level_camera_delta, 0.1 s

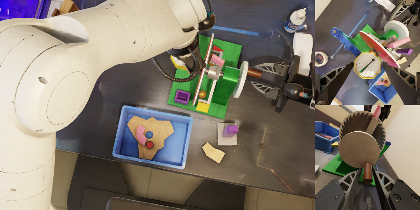R 246 957 315, -85 32 42, 23 -50 84, 30. L 67 862 334, 15 98 9, 50 0 -87, 81. Camera 1068, 0 97 23, 100 0 0

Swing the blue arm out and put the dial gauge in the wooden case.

R500500500500500500499 L500503499500500500501
